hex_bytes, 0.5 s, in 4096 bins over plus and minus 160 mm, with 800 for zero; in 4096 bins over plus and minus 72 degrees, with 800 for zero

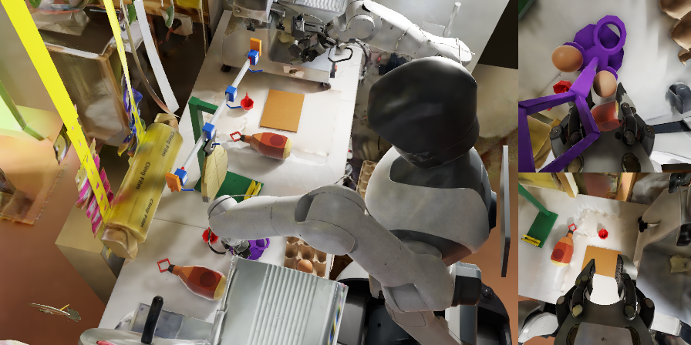R 115 1103 1167, -76 65 1, 1 0 100, 37. L -48 1275 575, 6 99 13, 64 6 -77, 40. Camera 1335, 0 84 55, 100 -1 0

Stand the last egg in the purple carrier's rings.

800800800800800800AF07FD8027F57FF8067FF911
